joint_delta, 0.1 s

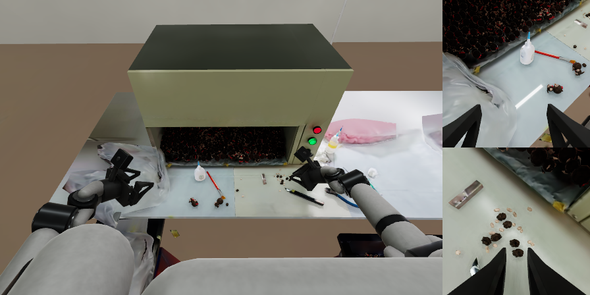R joints -4 25 -7 -75 -6 13 -44, 566 -218 38, 49 50 -71, 71 -70 0, 20. L joints 35 51 27 -124 26 18 -44, 456 295 173, 66 -53 -53, -64 -77 -1, 63. Torso joints 720. Base. Camera 66 57 717, 69 0 -72, 0 -100 -1

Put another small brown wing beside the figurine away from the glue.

R498497501507498496499499 L500500500500500500500501 B500500500
